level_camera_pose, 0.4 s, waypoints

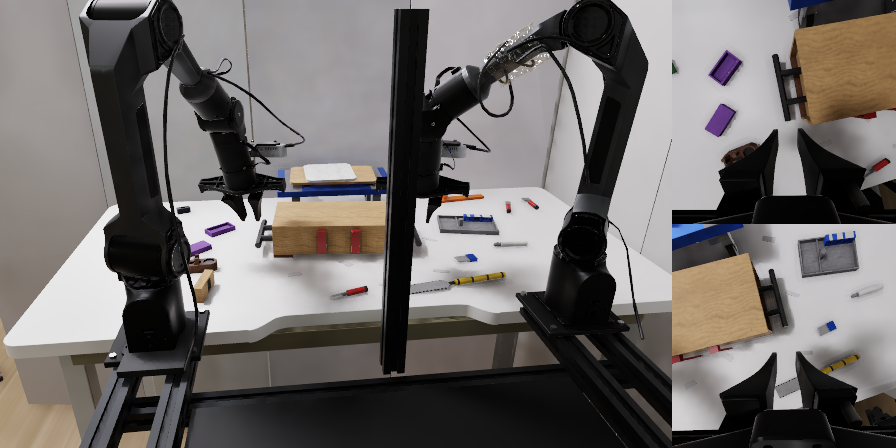R 159 362 872, 8 92 39, 98 0 -20, 23. L -168 375 906, 11 95 31, 99 -6 -16, 24. Camera 475, 0 40 92, 100 0 0
R540591468508592539598500480023 L458594476511595531599494484024

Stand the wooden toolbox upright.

R543600476500590544600500500023 L459599475499590544600501501023
